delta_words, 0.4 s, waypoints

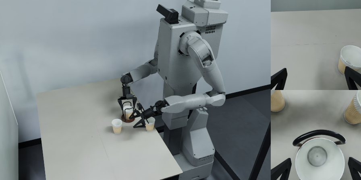R -54 1219 1549, 10 82 -56, -97 -5 -25, 88. L -18 1164 1329, -88 38 -29, -31 2 95, 89. Camera 1317, 0 56 83, 100 0 0

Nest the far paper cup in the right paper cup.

R left 10 up 46 away 39 tipaway 0 open 2 L left 27 up 2 away 16 tipnear 1 cw 16 tipright 6
